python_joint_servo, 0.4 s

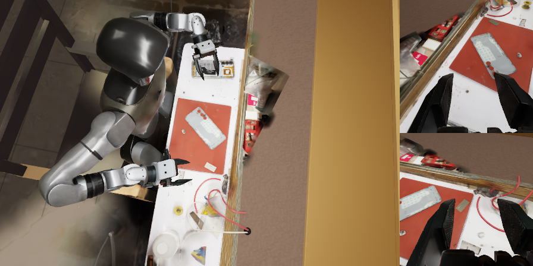R joints 56 -79 -9 -51 54 -10 -11, 193 -151 147, 80 42 -43, 46 -89 -1, 46. L joints 34 35 42 -43 -24 27 -72, 153 181 135, 53 -67 -52, -79 -62 -1, 45. Camera 268 -267 1024, -9 26 -96, 94 33 0
right.servo_j([0.985, -1.386, -0.163, -0.887, 0.940, -0.183, -0.197])
right.gripper.move(0.046)
left.servo_j([0.587, 0.608, 0.740, -0.754, -0.415, 0.466, -1.249])
left.gripper.move(0.045)

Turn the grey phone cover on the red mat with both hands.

right.servo_j([0.733, -1.486, 0.046, -0.873, 0.994, -0.127, -0.256])
right.gripper.move(0.045)
left.servo_j([0.553, 0.688, 0.622, -0.769, -0.371, 0.437, -1.236])
